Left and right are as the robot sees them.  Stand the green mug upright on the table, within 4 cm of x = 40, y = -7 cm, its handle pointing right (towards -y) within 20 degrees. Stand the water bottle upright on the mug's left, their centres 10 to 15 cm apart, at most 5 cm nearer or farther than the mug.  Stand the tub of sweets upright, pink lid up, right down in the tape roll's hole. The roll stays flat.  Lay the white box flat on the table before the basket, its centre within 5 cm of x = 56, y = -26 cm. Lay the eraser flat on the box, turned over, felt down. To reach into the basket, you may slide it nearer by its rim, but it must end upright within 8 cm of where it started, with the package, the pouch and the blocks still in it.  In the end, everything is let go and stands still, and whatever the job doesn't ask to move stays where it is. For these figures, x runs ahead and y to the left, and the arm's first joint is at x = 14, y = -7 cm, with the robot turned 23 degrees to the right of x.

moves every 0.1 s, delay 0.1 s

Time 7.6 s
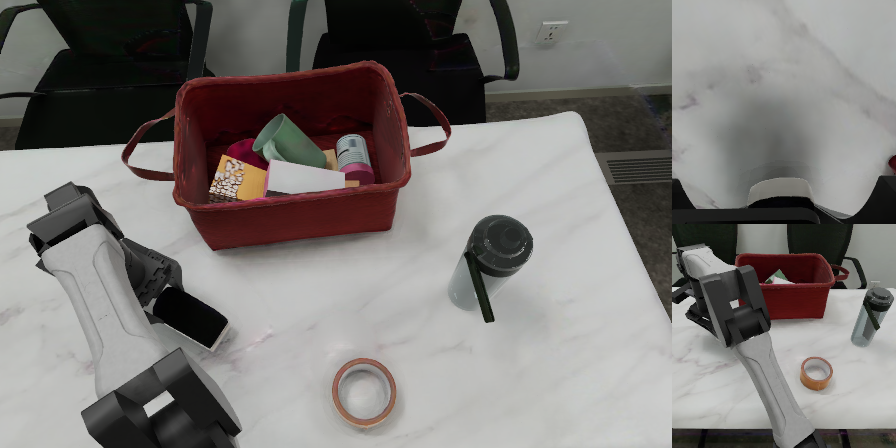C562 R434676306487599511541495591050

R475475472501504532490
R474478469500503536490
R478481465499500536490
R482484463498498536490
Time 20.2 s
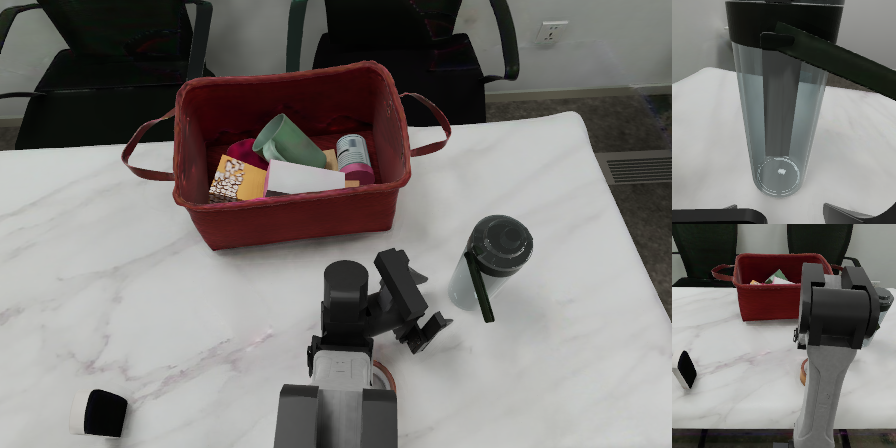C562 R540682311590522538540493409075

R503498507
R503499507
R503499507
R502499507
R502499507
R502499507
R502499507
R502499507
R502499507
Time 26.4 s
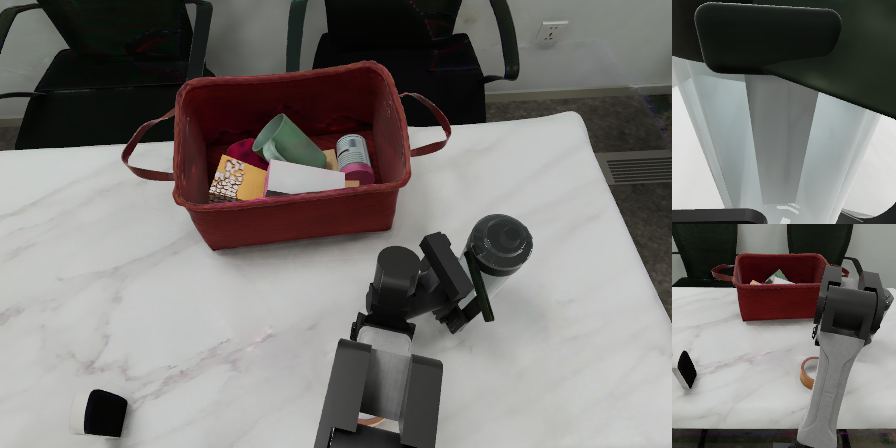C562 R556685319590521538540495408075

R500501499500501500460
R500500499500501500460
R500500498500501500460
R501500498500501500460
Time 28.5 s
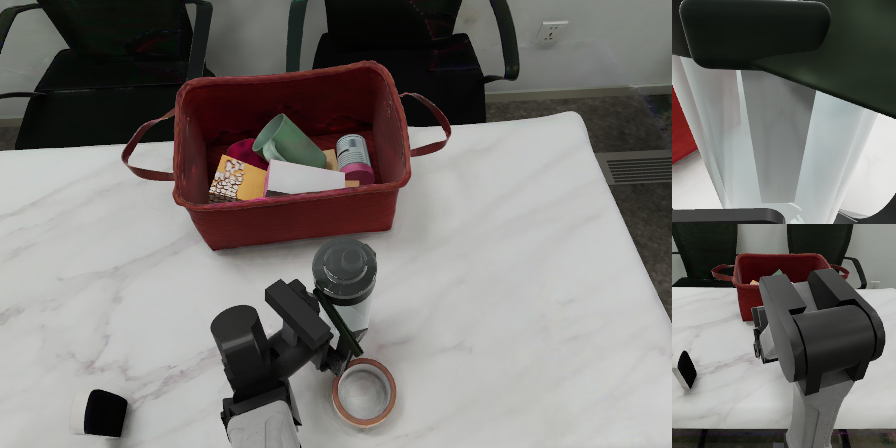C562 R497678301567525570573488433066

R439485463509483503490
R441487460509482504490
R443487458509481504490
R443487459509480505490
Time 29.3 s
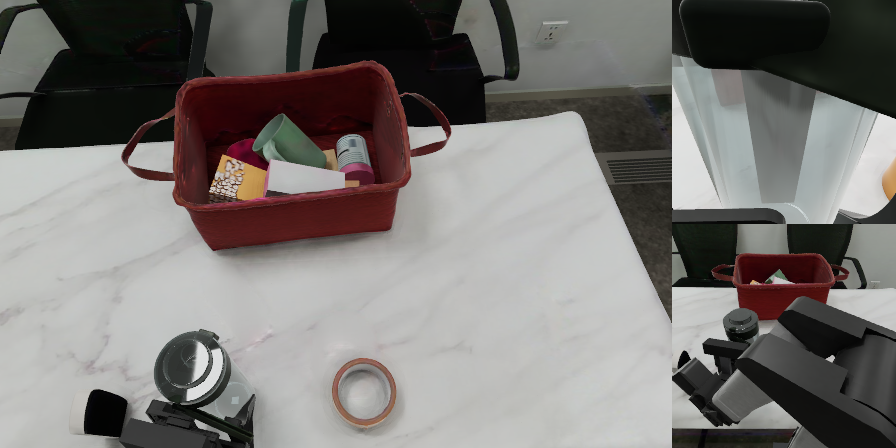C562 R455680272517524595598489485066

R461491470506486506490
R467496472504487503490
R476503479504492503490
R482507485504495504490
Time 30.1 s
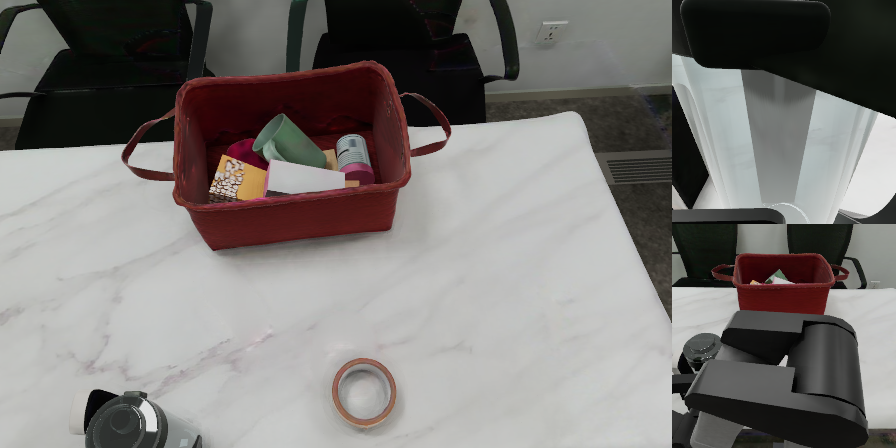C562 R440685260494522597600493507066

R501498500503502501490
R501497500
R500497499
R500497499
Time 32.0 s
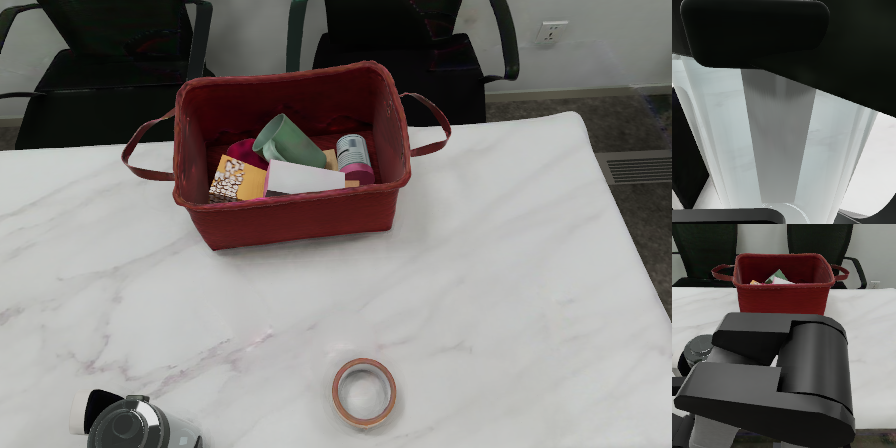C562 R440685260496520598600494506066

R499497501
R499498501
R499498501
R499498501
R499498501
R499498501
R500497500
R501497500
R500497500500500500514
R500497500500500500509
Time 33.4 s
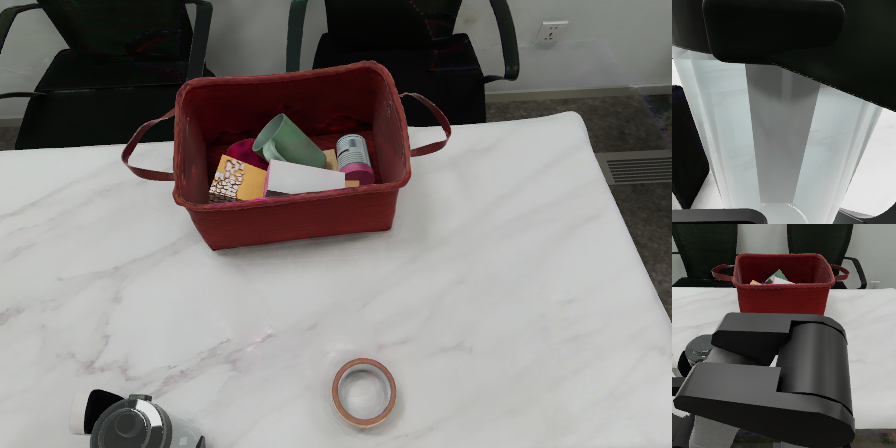C562 R441685260496520598600493505075

R499497500
R497495498
R494493496500500503500
R489490493500500506500
R484486491500500510500
R483485488500501512500
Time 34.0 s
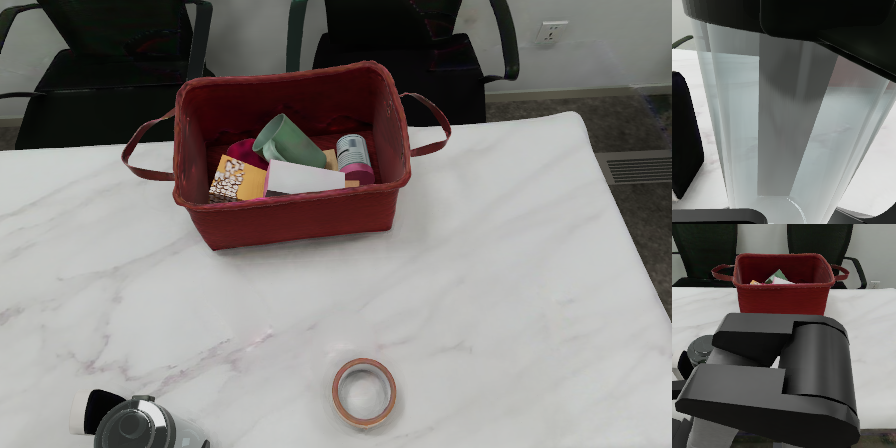C562 R442686258496522598599486507075

R484486486500501513500
R485487483501502514500
R485488482501502515500
R481488480499502516500
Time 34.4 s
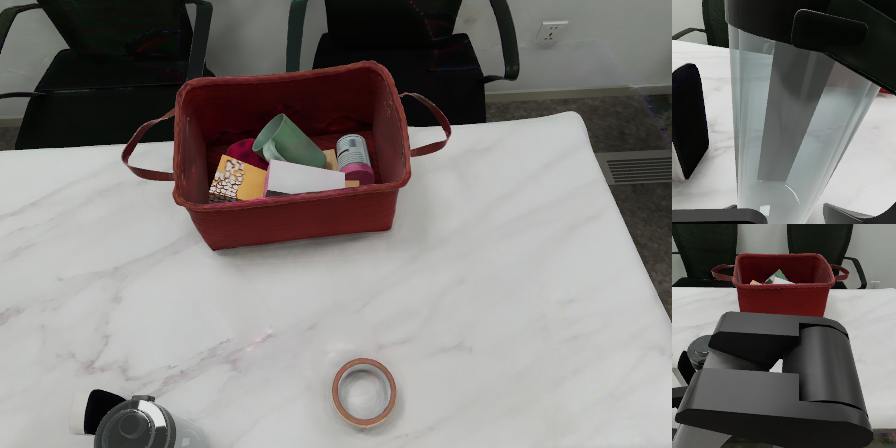C562 R444684252497522597598481508075

R478491479497502515500
R469488475488501507468
R461486470478500498468
R456481469470496489482
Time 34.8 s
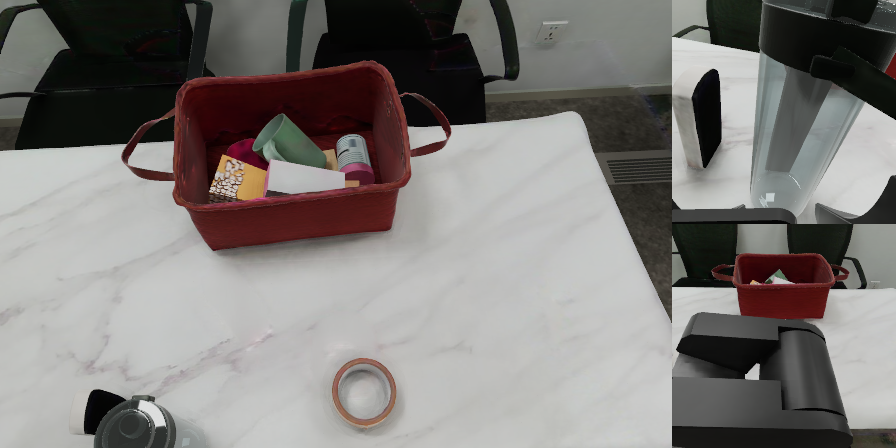C562 R439679246497528596597478509039

R458479469467491481500
R465476477468484473500
R468473485470478470500
R472471500475475469500
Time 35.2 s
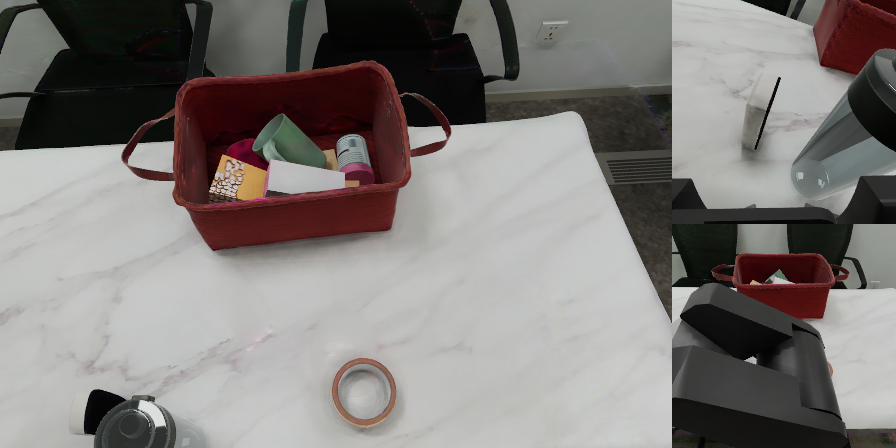C562 R426668238496555583590466527042

R473469510480472468500
R477470526484471468500
R479471538487471469500
R489472554488472470500
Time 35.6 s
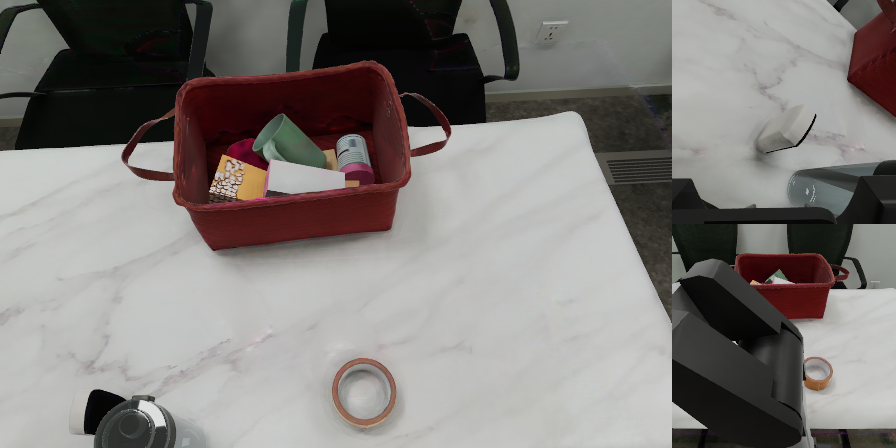C562 R419656246497570572567448553042

R496472563488473471500
R510475568485475476500
R519478570483477480500
R530482567481479486500
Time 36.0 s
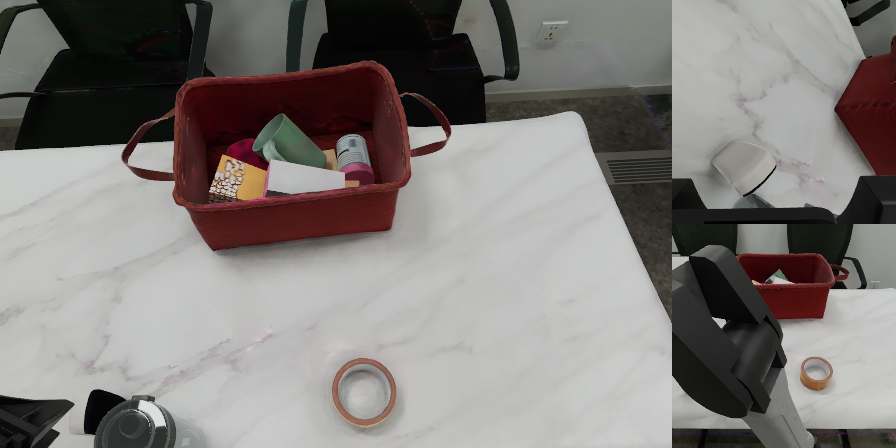C562 R424646269504578562542443570042

R535486564480480491500
R538490561480479496500
R538492560480477500500
R536495561484474504500
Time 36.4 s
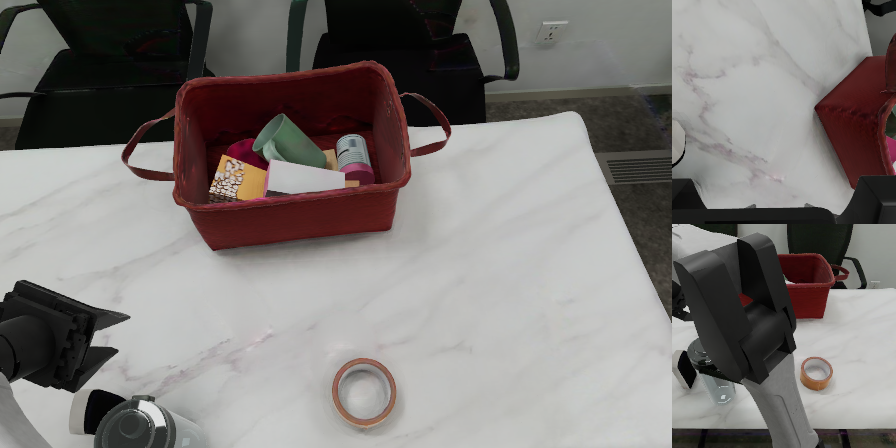C562 R440640291503588547529455584042

R535496562487472506500
R534498561491469507500
R533500560494468508500
R531502554498469508500
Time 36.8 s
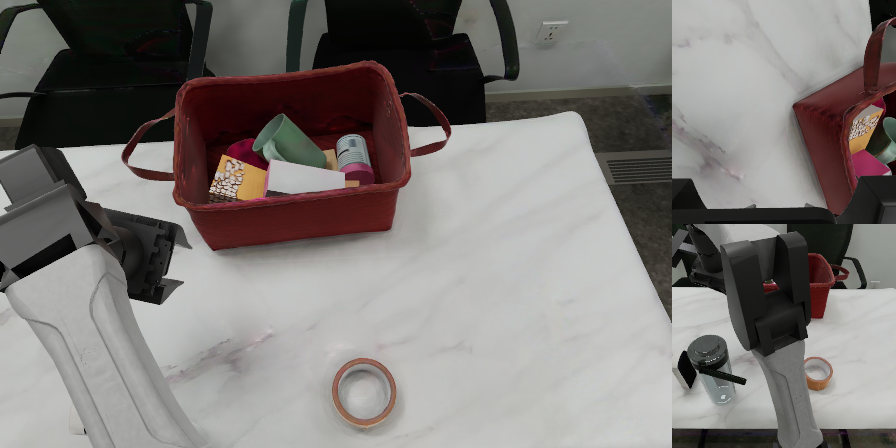C562 R457639312490593536514465593042

R528502549501470508500
R522501542503473507500
R518499539506476507500
R510506531505481506500
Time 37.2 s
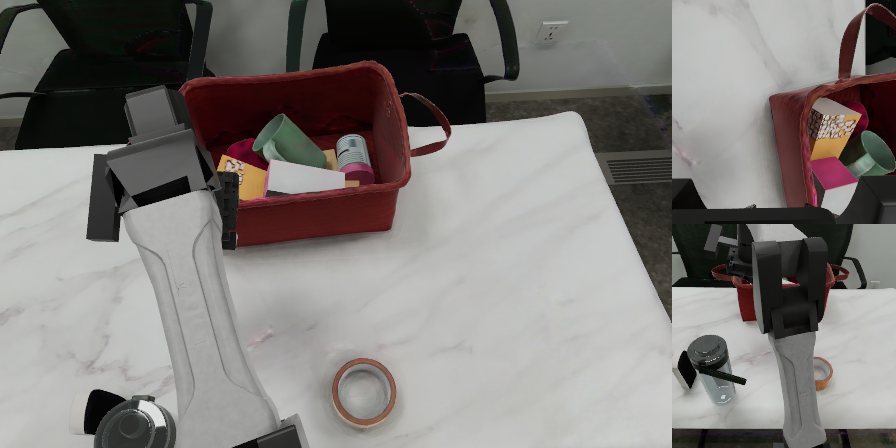C562 R470640327477592533495465593042

R504512526504485505500
R497513518502489504500
R494515510499493503500
R495514505498496502500
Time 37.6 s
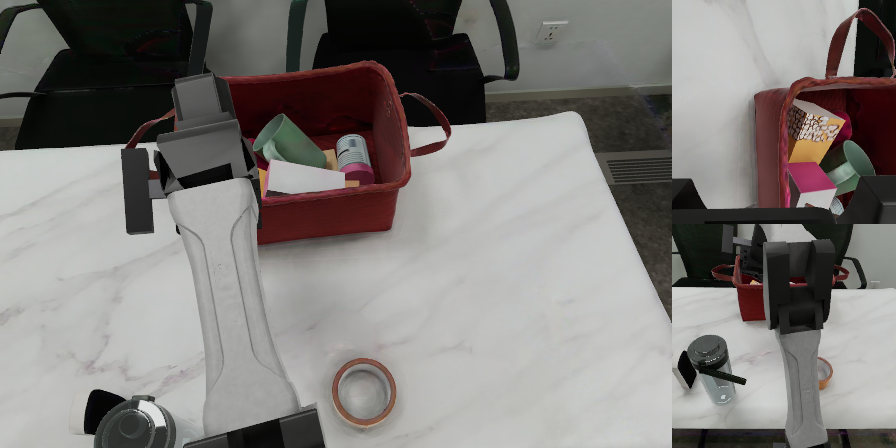C562 R471642333471589534485460591042

R497511504498498502500
R498510503
R499510503
R499510503
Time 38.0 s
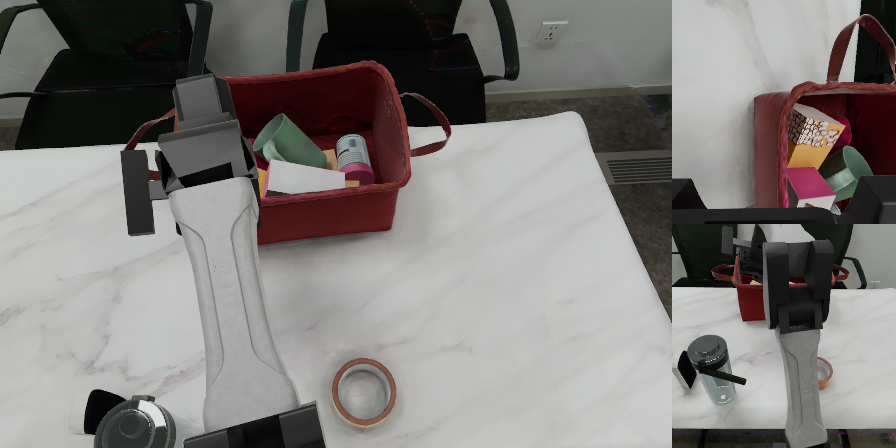C562 R471642334470589534484460590042

R499510502
R499509502
R499509502
R499509502
R499509502
R499509502
R499509502
R499509502
R499509502
R499509502
R499509502
R499509502
R499509502
R499509502
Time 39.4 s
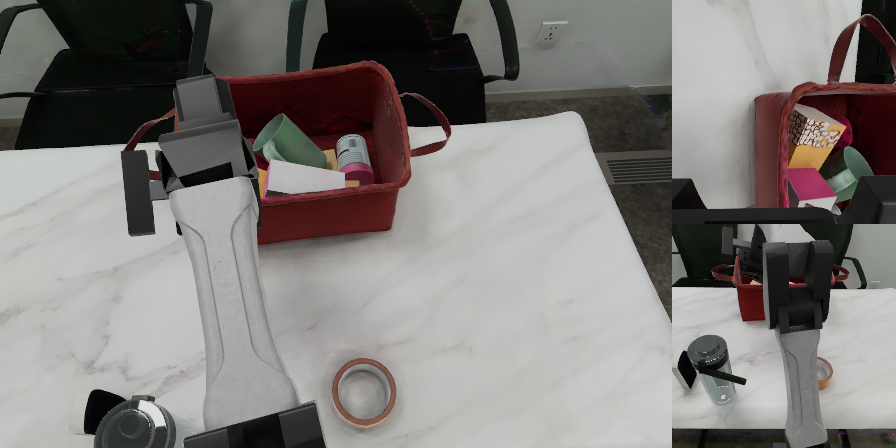C562 R471643334470589534484460590042

R500508502
R501507501
R501505501
R502504501
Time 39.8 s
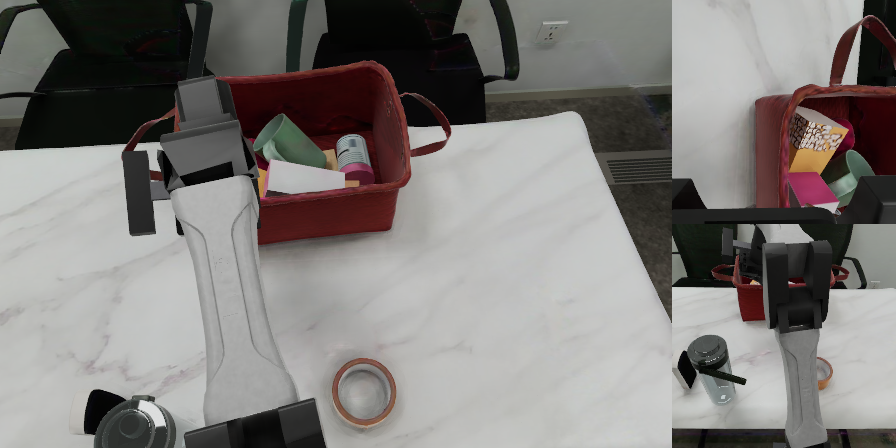C562 R470644334469589533484461591042

R502503501
R502504501
R500510504
R499516507
R496523508
R494527508497501500500
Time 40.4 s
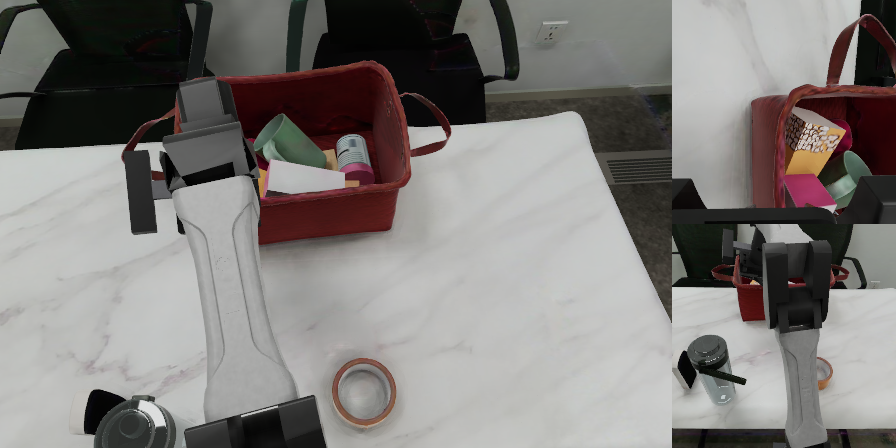C562 R470646336468588534484459590042

R494524506497501499500
R496519504497502499500
R497511501
R498506500
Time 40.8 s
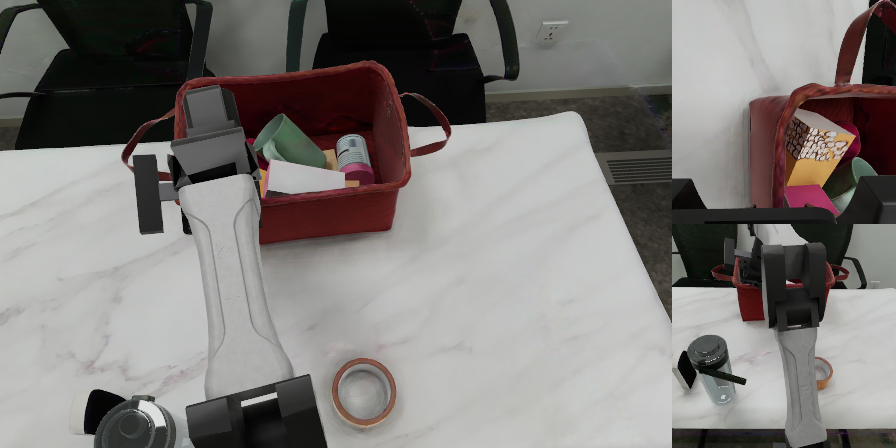C562 R469652338469589532484461591042

R498504499
R498504499
R498502499500501500500
R499501499
hold
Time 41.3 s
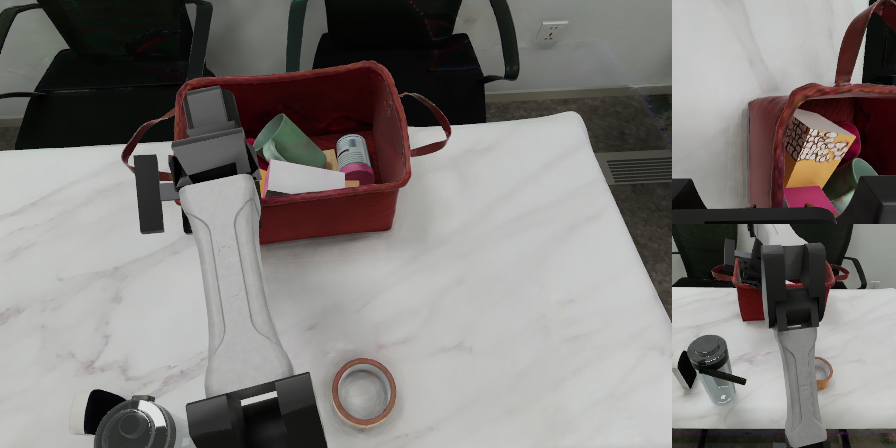C562 R469653339469589533484461591042

R499498499
R499498499500501500460
R499498499500501500460
R499498499500501500473
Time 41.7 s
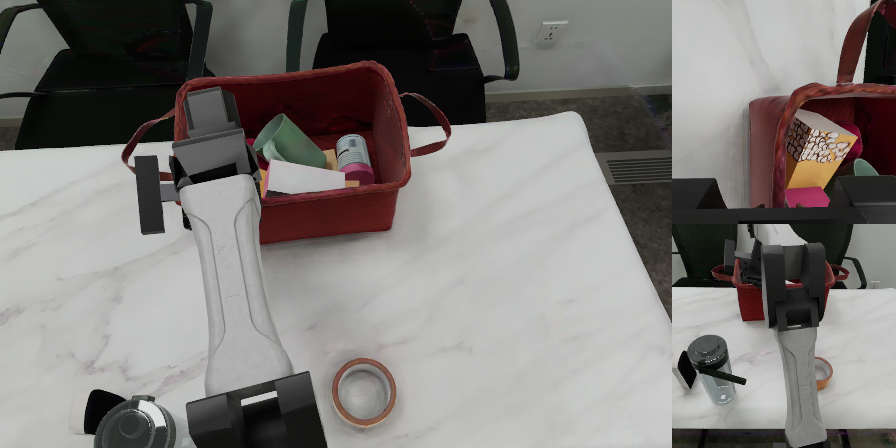C562 R469653338469589532485462591008

R499497500501501500492
R499497500501501500493
R499497500501501500493
R500491498502500500493
R500484495
R501481489503498500493
R502477484504497501493
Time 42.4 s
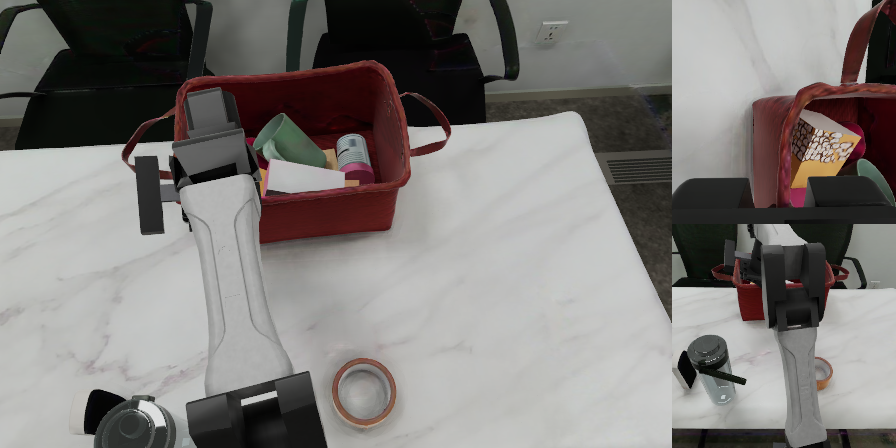C562 R469653338469589532485462591008

R503476476503494500493
R503474471503493501493
R502474469504491502493
R501474466504490502493
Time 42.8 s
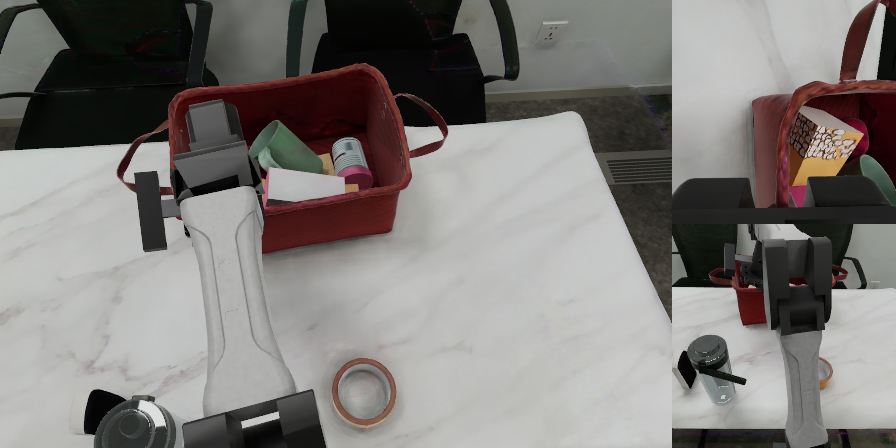C562 R471653331469591529479464591008

R501474464505489503493
R501474463505489503493
R500475461506488504493
R500475461506487504493
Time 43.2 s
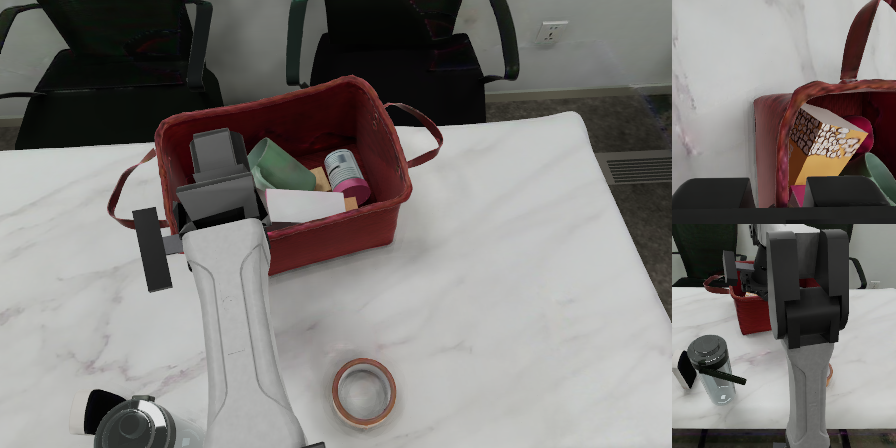C562 R472653319467591524470465589007

R500476463506487504493
R499477465506487504493
R498477477507490504493
R498478480507491505493
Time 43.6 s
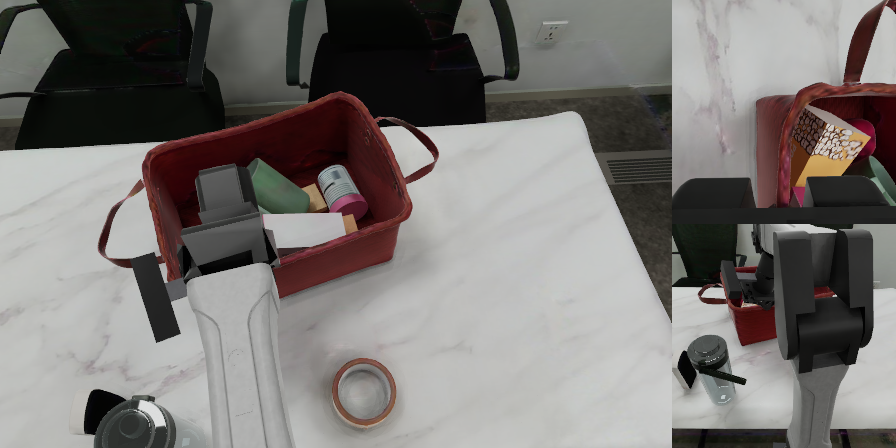C562 R473652309464591520461466586007

R497479481507491505494
R497479484506492505494
R496482485505493504493
R496484487505493504493
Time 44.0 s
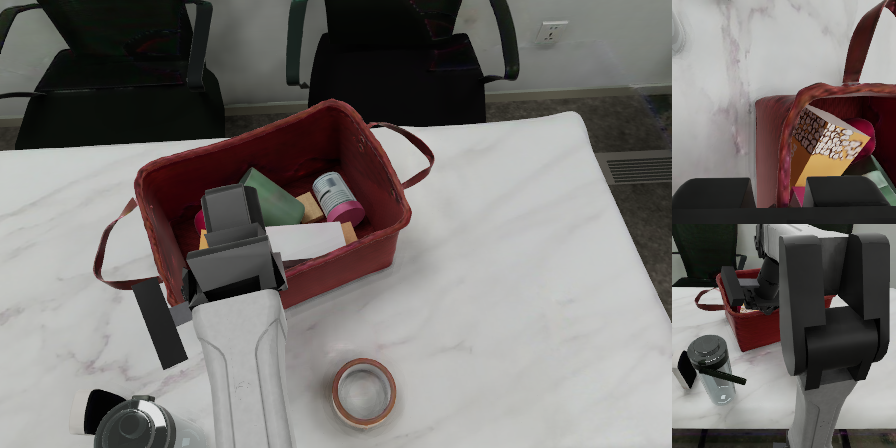C562 R474652305463591519457465583007

R496485488505494504493
R495488490504494504493
R495491493504495504493
R495492493503495504493
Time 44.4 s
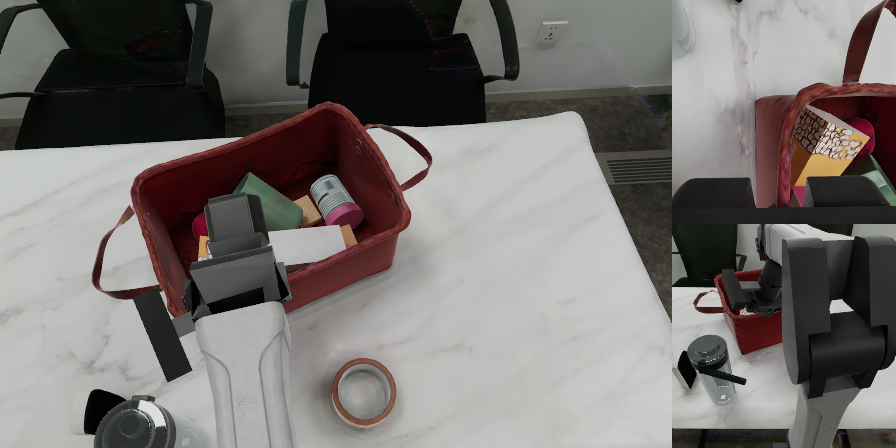C562 R474652303462591520456464582007

R495492493503496504493
R495492494503496504493
R495491494502496503493
R495491494502496503493
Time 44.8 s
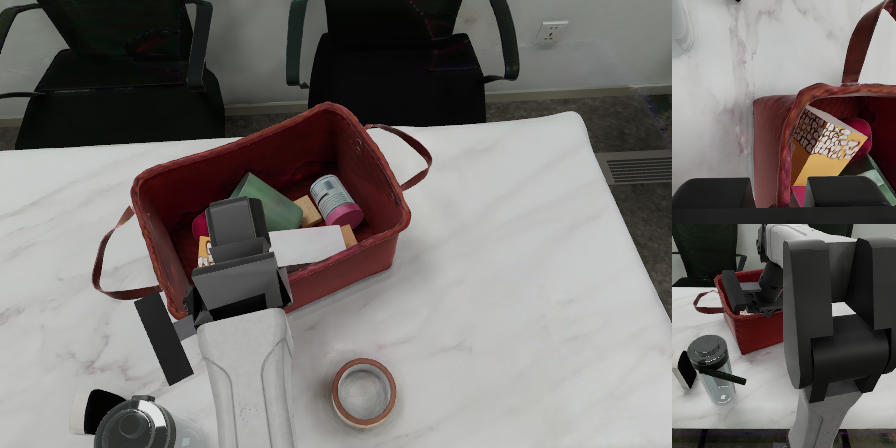C562 R474652303462590521456463581007

R495494495501496503533
R495497495500496503533
R495496495500496503528
R497497496500498502507
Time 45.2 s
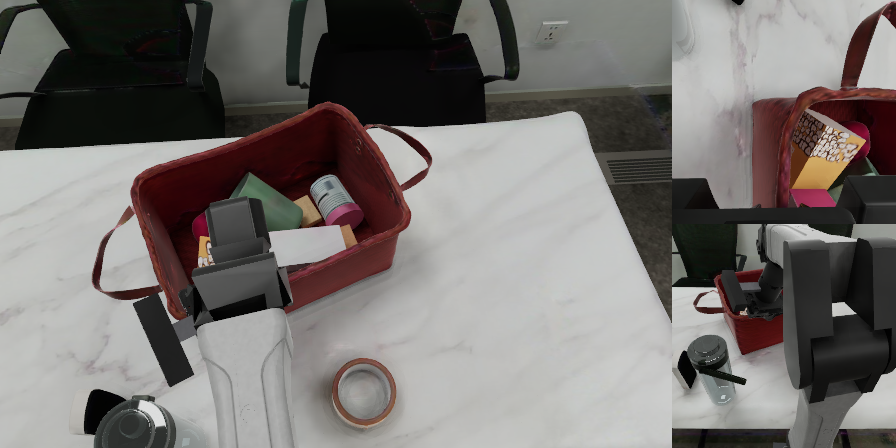C562 R473652303460589520454462580042

R499497496
R499497496
R499497496
R500497496
R500497496
R500497496
R499497496
R499497496
R500497496
R500497496
R500497496
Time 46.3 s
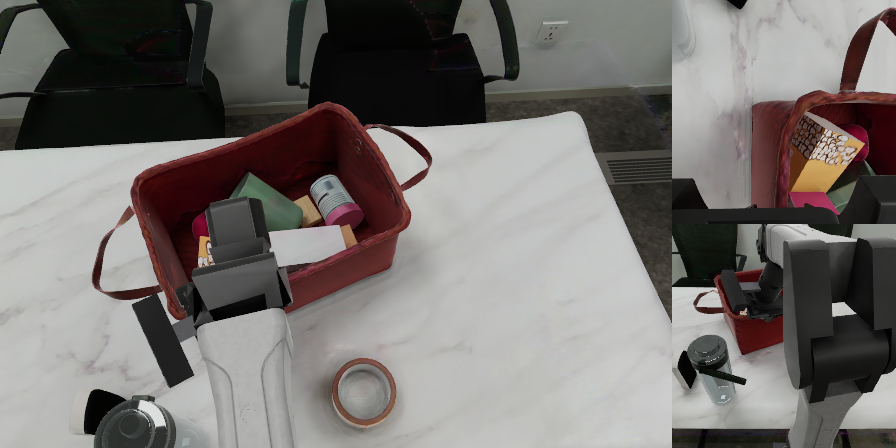C562 R473652303459589520454461580041

R500497496
R500497496
R500497496
R500497496
R500497497
R500496499
R500497499
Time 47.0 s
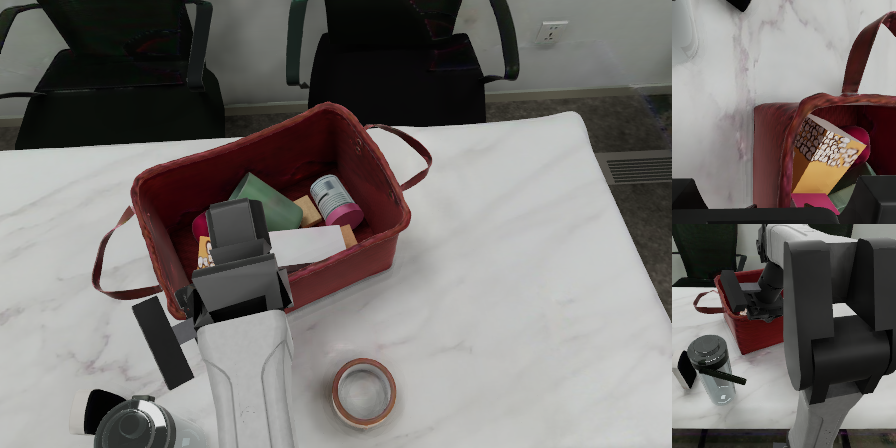C562 R473652302459589519454462580041

R500497499
R500497499
R501497499
R501497499
R500497500
R500498499
hold
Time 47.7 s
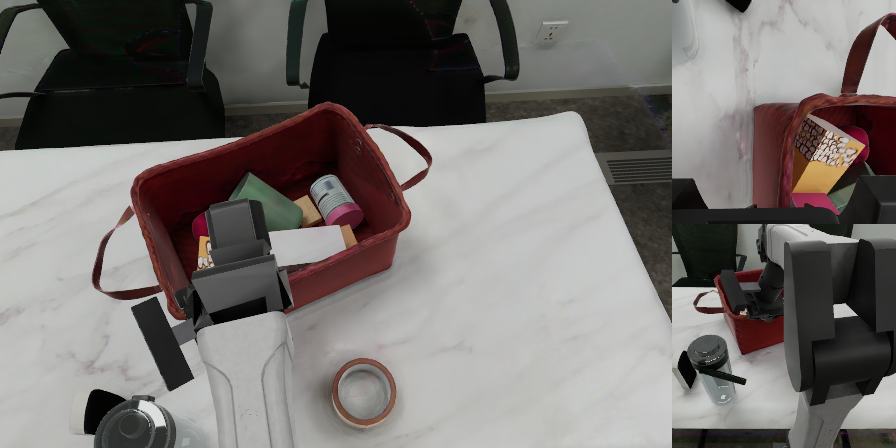C562 R473652302459589519454461580041

R502488501502500500500
R503478503503500501500
R505467504503501500500
R507457509505504500500
R504463516503513496500
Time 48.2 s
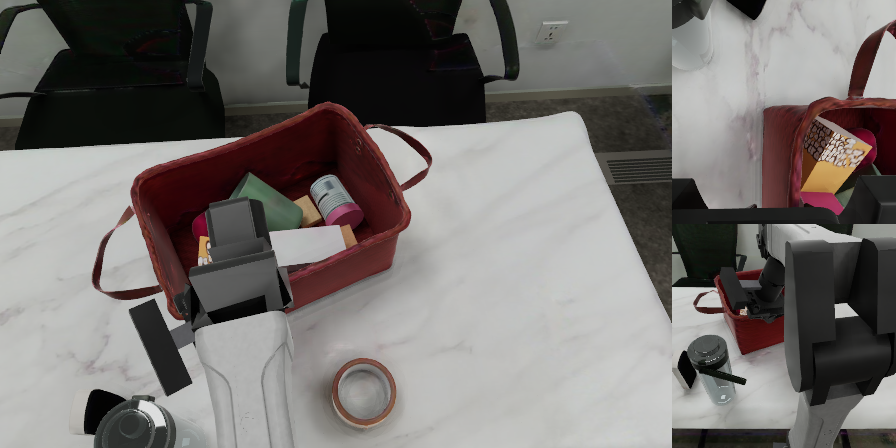C562 R474647299459590516454464581041

R502476520499523493500
R500486524497534490500
R497493525496541488500
R495498530499547488500
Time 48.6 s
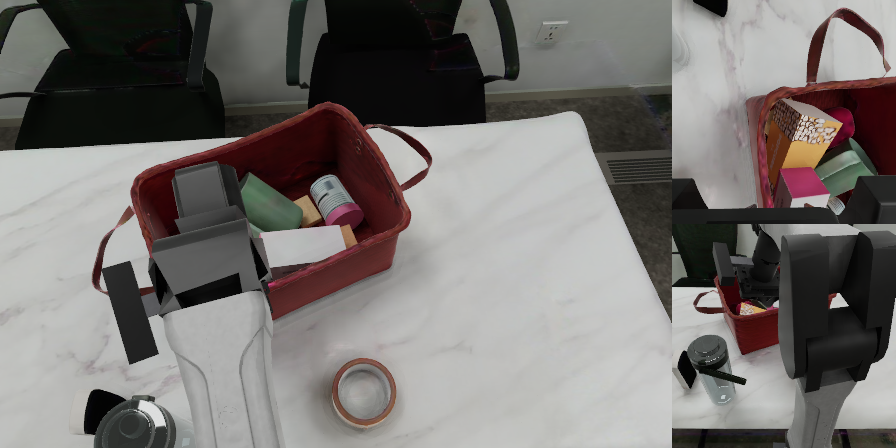C562 R473639303471593523470469590041

R495500536504550489500
R494509539508551490493
R494517540510552490493
R493520539513551492500
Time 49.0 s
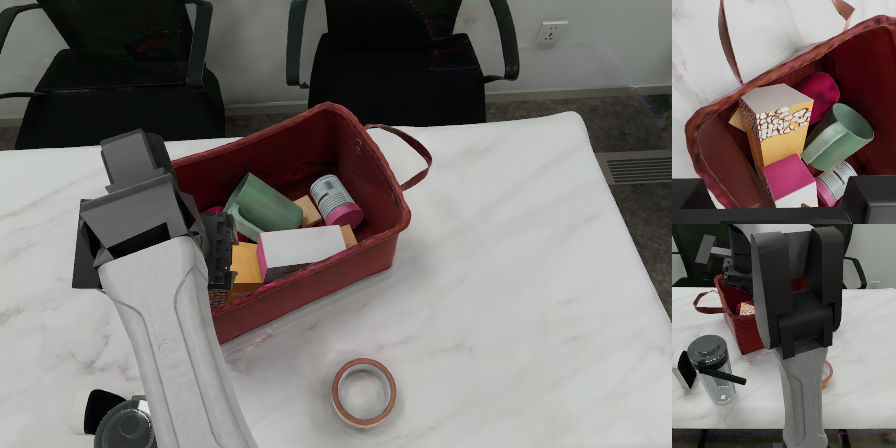C562 R468642312493594533507467594031

R492520538517550493500
R493515534521548495500
R493511531525547497500
R494508527526542499500
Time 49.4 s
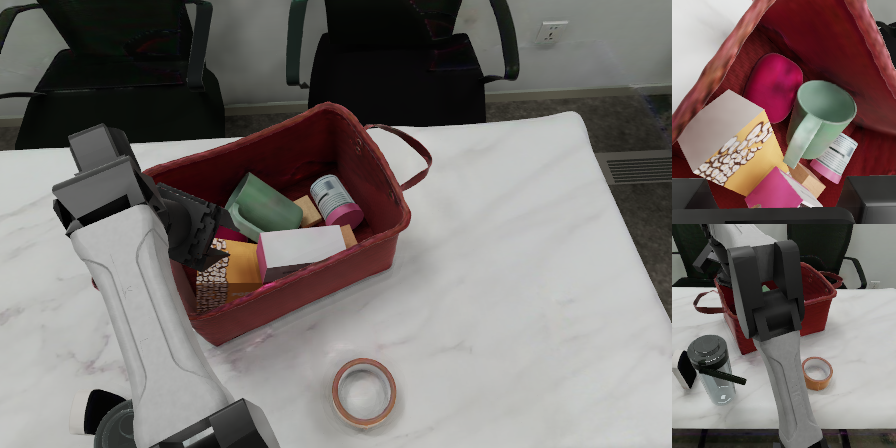C562 R464649321518588543543453578033

R493507525526538500500
R494508523524533500500
R493509522523529501500
R495514518517522500500
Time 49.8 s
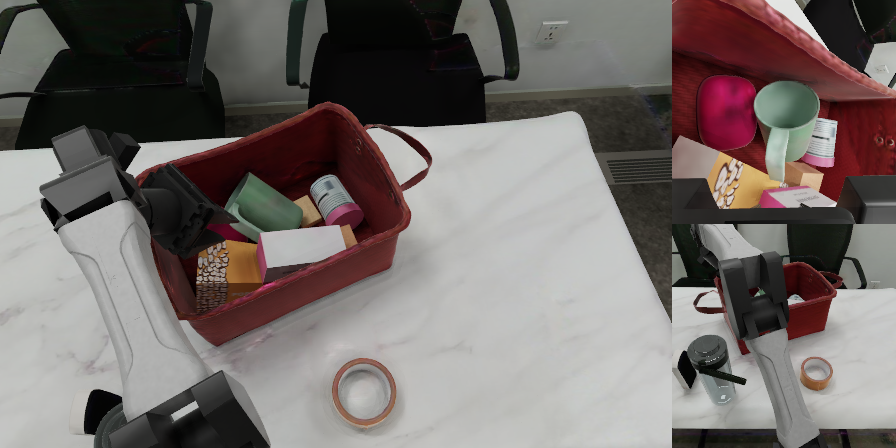C562 R462652326535578552563439549033

R497516516512516500500
R498517513507510499500
R499517509504506499500
R498512508503504499500
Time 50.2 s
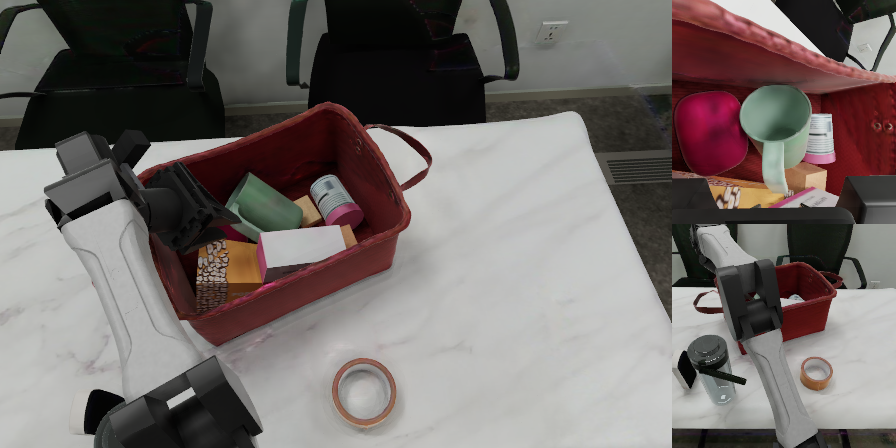C562 R462656328541574553567436538033

R499509507503503499500
R499509505502503499500
R499509505501503499500
R499509505502503499500
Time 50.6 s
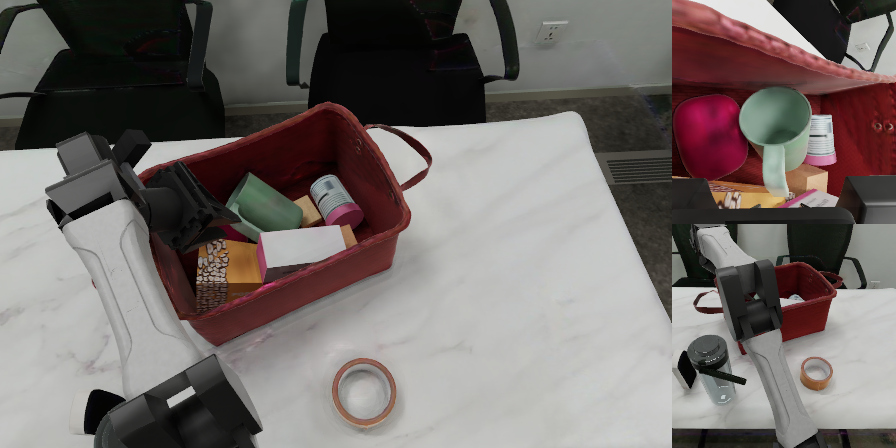C562 R462656329541574553567436537033

R499509506502502499500
R499508506502502499500
R499508505
R500509504
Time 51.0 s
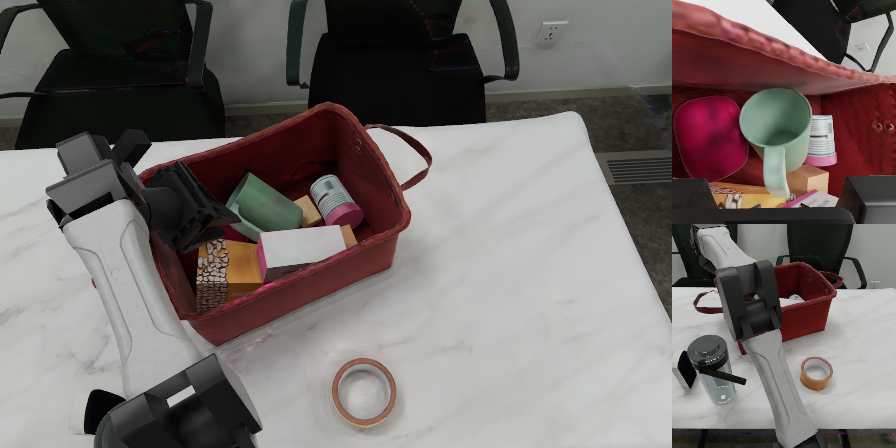C562 R461656329541574554567436537033

R500508504
R500508504
R500509504
R500508504
R500509504
R500509504
R500509504
R500508504
R500509504
R500509504
R500509504
R500509504
R500508504
R500509504
R500509504
R500509504
R499513506502503498500
R499517508502504497500
R499517508502504497500
R499516507502504498500
R502513508501501498500
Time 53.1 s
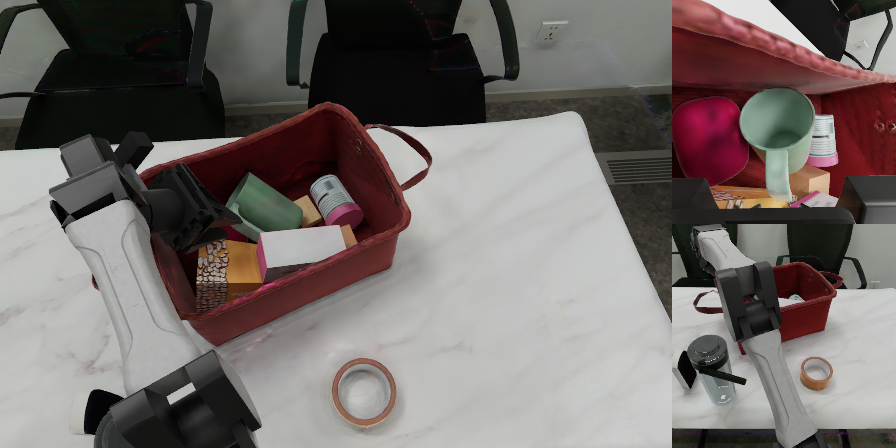C562 R462659329543573553567435536033

R505511510500499499500
R508520512498499498500
R510524511496498498500
R509523511496499498500
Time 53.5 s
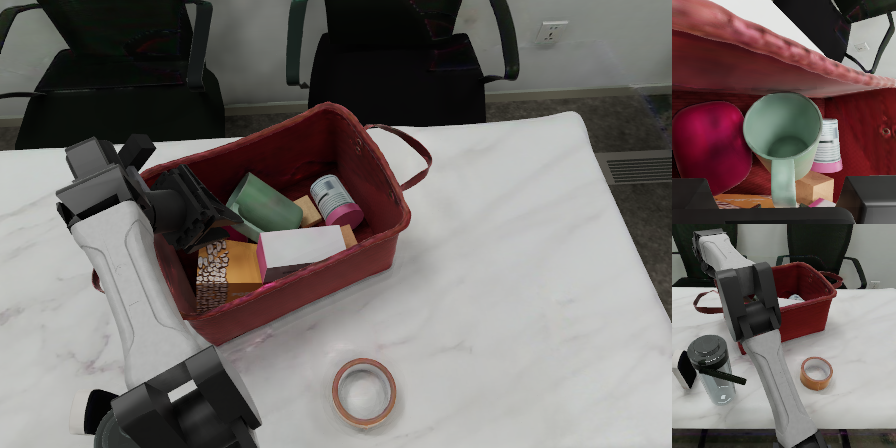C562 R462661332542573554566435536033

R509524511495499498500
R506523512497500499500
R504520512
R502514513
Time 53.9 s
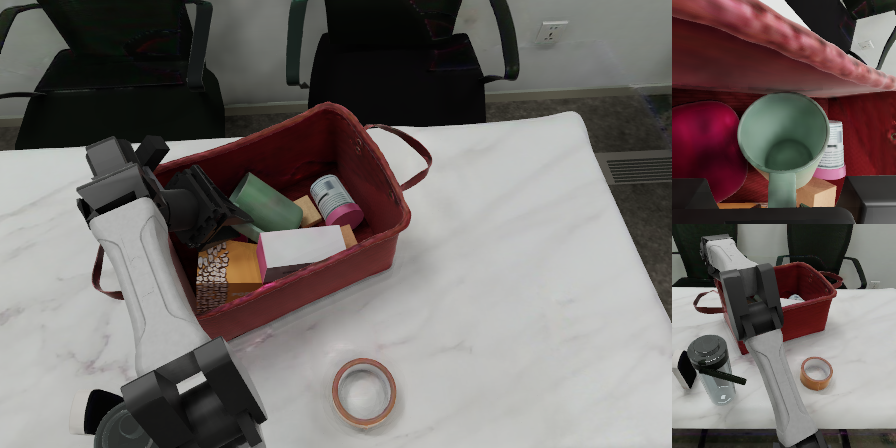C562 R465666333543574551565435540033

R501509513
R500509512
R500509509
R500509508
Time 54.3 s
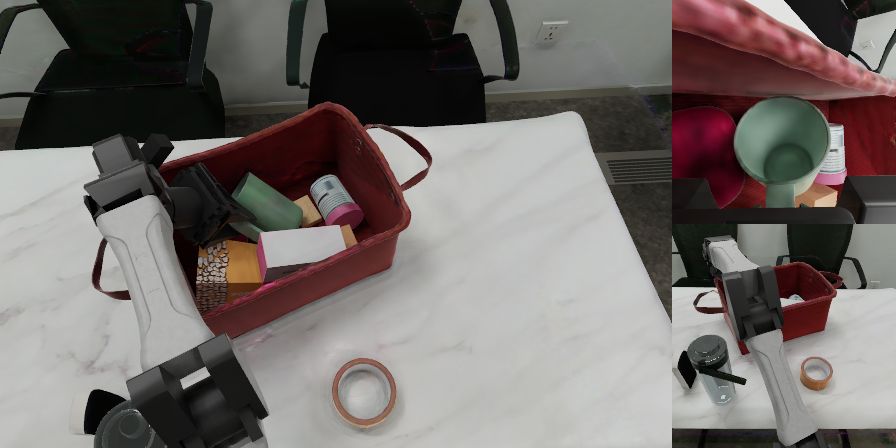C562 R465666335543574552565435539033

R500509507
R498503505501499501500
R497497503
R498497503
R498497503
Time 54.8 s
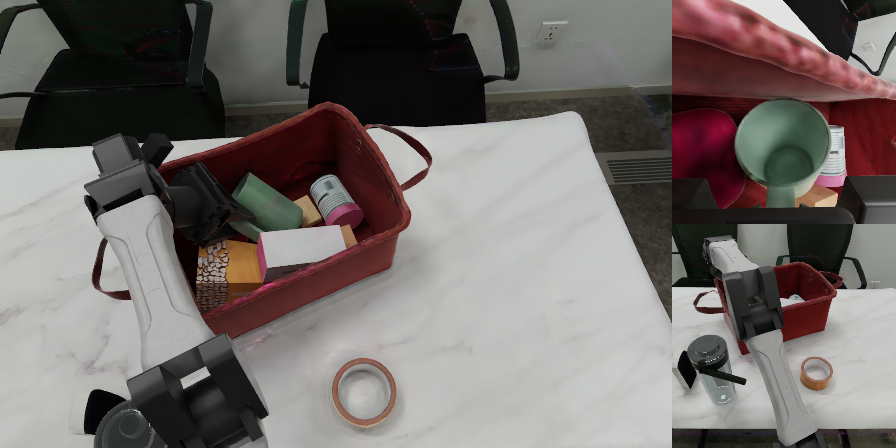C562 R465666335542575551565436540033

R498497504502500501467
R498497504503500501467
R497498504503500501480
R497498504502500502482
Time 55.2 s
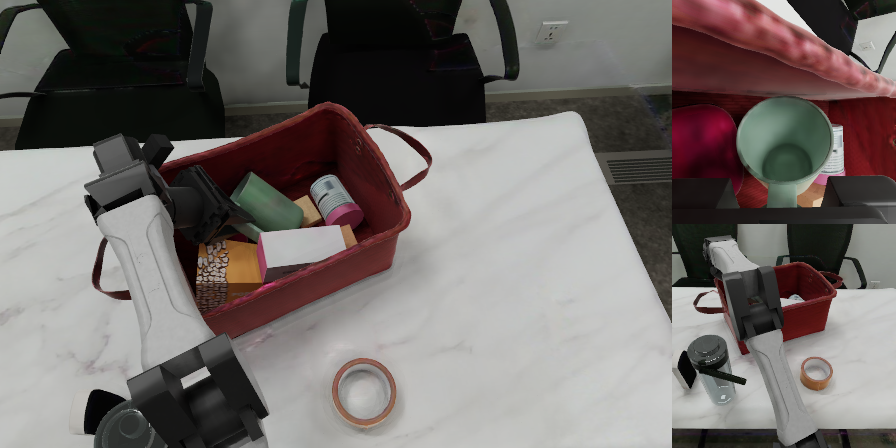C562 R466666335543574551564435541019

R498499504502500502482
R497498504502500502482
R497499503
R497498504502500502490
R497498504
R497498504502500502490
R496498504502500502490
R496498504502500502490
R497498504502500502490
R497498504502500502490
R497498504502500502490
R497498504502500502490
R497498504502500502490
R497498504502500502490
R497498503
R497498503
R497498503
R497498503
R497499503
R497498503
R497498503
R497498503
R497498503
R497498503
R497498503
R498498503
R498498503
R498497503502499502490
R498495503503499502490
R499494502503498502490
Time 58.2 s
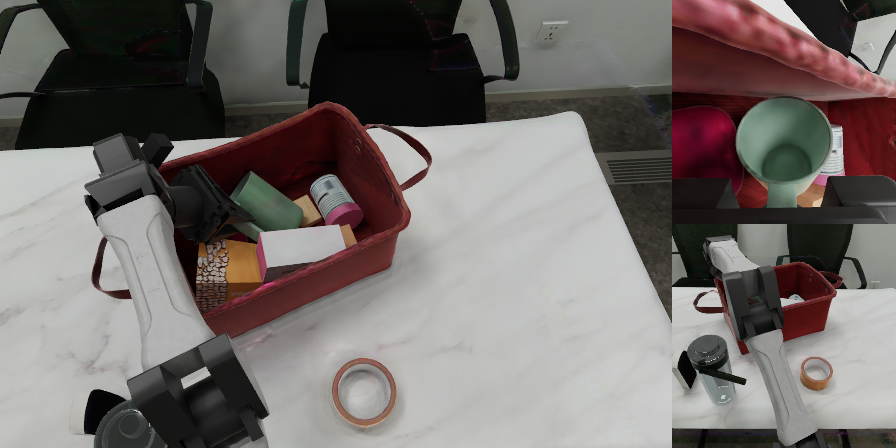C562 R465665336542574553565435539018

R502493499502497502490
R503491498502497502490
R504489497503496502490
R505487496503496502490
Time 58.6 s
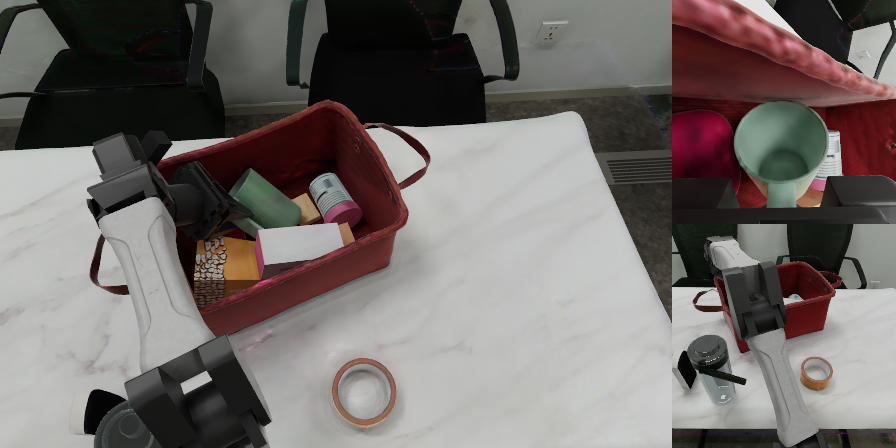C562 R465665338538572557566435538018

R507486495503495501490
R510482494504494501490
R513479493506493501490
R517473490509492501490
